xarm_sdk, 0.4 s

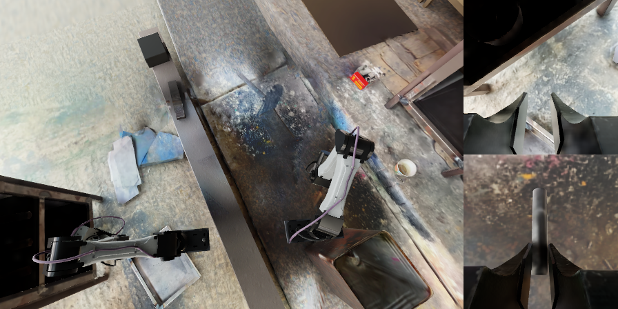R 243 -469 178, 12 -81 -57, -97 -21 10, 19. L 31 650 222, 22 78 -59, 91 -38 -17, 28. Camera 40 44 1271, 31 -1 -95, -9 -100 -1
right.set_servo_cartesian([243.0, -468.9, 178.3, 170.1, -54.5, -69.7])
right.set_gripper_position(181)
left.set_servo_cartesian([30.7, 650.2, 221.8, -164.2, -52.1, 54.6])
left.set_gripper_position(271)

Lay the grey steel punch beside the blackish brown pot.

right.set_servo_cartesian([290.1, -430.1, 220.6, 176.0, -56.1, -59.7])
right.set_gripper_position(0)
left.set_servo_cartesian([71.8, 609.8, 249.2, -167.5, -49.4, 38.6])
left.set_gripper_position(274)
